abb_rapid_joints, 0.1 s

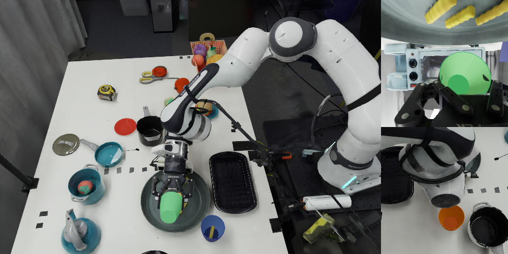R joints -56 66 49 -106 39 130 -136, 613 100 105, 16 96 -25, -98 17 2, 73. Camera 584 453 974, -6 -62 -78, -100 9 0
MoveAbsJ [-56.3,66.3,48.5,-105.6,39.4,130.3,-135.6], vmax, fine, tool0;
g_MoveTo 73.3;

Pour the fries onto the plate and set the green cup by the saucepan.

MoveAbsJ [-57.8,69.1,50.0,-103.6,39.8,127.6,-137.2], vmax, fine, tool0;
g_MoveTo 33.6;
